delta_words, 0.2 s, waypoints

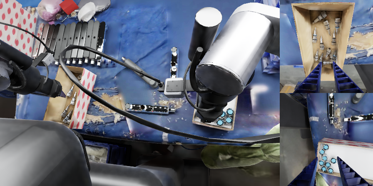R 13 557 83, -23 96 -14, 11 17 98, 48. L -478 580 151, -6 100 -1, 98 6 -18, 28. Camera 707, -28 93 22, 96 29 0

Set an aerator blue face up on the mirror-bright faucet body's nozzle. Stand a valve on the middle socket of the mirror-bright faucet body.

R right 0 L left 6 down 1 ccw 2 tipleft 1 close 1
